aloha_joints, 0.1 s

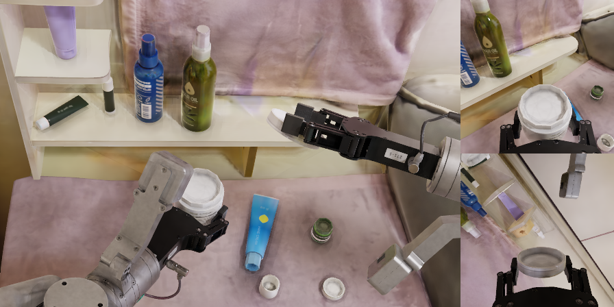R joints 73 54 -99 -115 -74 13 -8, 417 63 336, 42 91 -3, -74 36 57, 61. L joints -40 66 87 -107 -59 -15 15, 450 164 135, 80 -50 -33, -53 -85 -2, 62. Camera -5 206 809, 62 -10 -78, -5 -99 9
[-0.698, 1.155, 1.524, -1.872, -1.027, -0.263, 0.266, 0.87, 1.268, 0.938, -1.732, -2.004, -1.286, 0.220, -0.146, 0.86]

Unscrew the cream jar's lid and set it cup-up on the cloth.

[-0.639, 1.025, 1.532, -1.817, -1.014, -0.283, 0.479, 0.29, 1.179, 0.958, -1.741, -2.038, -1.211, 0.318, -0.113, 0.27]
